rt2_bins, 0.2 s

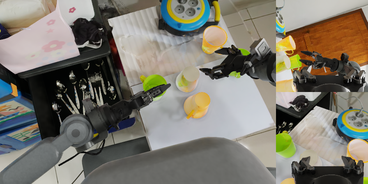R 391 -342 147, 51 35 -79, 56 -83 -1, 87. L 313 -157 252, 24 -97 8, -31 0 95, 89. Camera 105 -20 982, 28 -7 -96, -25 -97 0

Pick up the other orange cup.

0 148 98 119 134 118 114 1 128 128 128 128 128 128 0
